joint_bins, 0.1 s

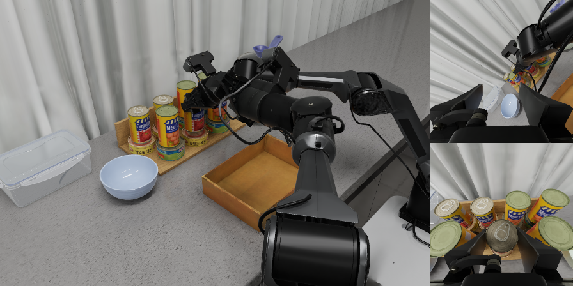R joints 39 127 -124 -37 51 52, 542 -15 124, 80 -1 -60, -1 -100 0, 53. L joints -57 69 -61 78 47 -39, 325 99 275, 97 -15 -18, -24 -61 -76, 67. Camera -145 590 623, 58 -58 -57, -71 -71 0

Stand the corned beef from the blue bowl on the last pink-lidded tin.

128 128 131 127 126 130 32 128 128 128 128 128 128 174
